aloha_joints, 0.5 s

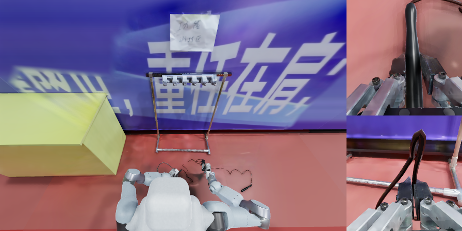R joints -57 26 -29 94 55 28 20, 494 -312 252, 94 19 -29, 20 -98 1, 3. L joints 15 -73 83 -67 -78 9 -20, 430 -63 16, 39 -40 -83, -72 -70 0, 18. Camera -51 -17 1550, 66 0 -75, -1 -100 0
[0.267, -1.266, 1.444, -1.166, -1.354, 0.151, -0.344, 0.17, -0.997, 0.445, -0.498, 1.645, 0.965, 0.493, 0.356, 0.03]

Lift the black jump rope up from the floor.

[0.281, -1.264, 1.429, -1.159, -1.328, 0.152, -0.338, 0.55, -0.997, 0.445, -0.498, 1.645, 0.965, 0.493, 0.356, 0.00]
